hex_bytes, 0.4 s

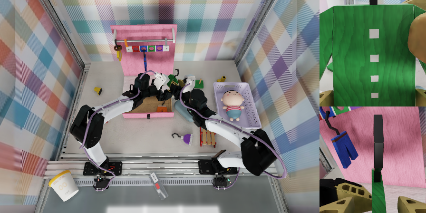R 78 677 527, -45 5 89, 86 28 42, 35. L 50 731 537, 86 30 42, 45 -5 -89, 63. Camera 954, 0 87 50, 100 1 0

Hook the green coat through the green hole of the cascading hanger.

7FA7FF7FE800800800A20800800800800800800C4F
